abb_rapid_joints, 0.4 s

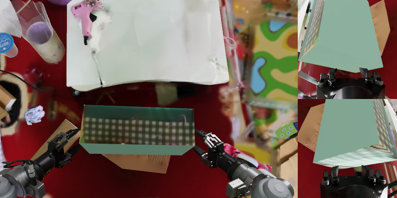R joints -72 50 7 85 -41 17 -12, 405 -187 114, 60 55 -59, 70 0 71, 61. L joints 36 -31 54 -84 12 -5 -14, 409 187 116, 59 -55 -59, -70 2 -72, 60. Camera 298 -9 1055, 25 -3 -97, -1 -100 3
T_ROB_R: MoveAbsJ [-71.9,50.0,7.0,85.0,-40.7,16.6,-11.9], vmax, fine, tool0;
T_ROB_R: g_MoveTo 60.6;
T_ROB_L: MoveAbsJ [35.9,-31.3,54.2,-83.9,12.4,-5.5,-13.7], vmax, fine, tool0;
T_ROB_L: g_MoveTo 59.8;

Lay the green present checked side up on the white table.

T_ROB_R: MoveAbsJ [-58.8,48.9,6.0,86.1,-23.8,6.4,-46.8], vmax, fine, tool0;
T_ROB_R: g_MoveTo 60.0;
T_ROB_L: MoveAbsJ [25.6,-31.3,50.4,-84.5,-5.2,-4.1,20.9], vmax, fine, tool0;
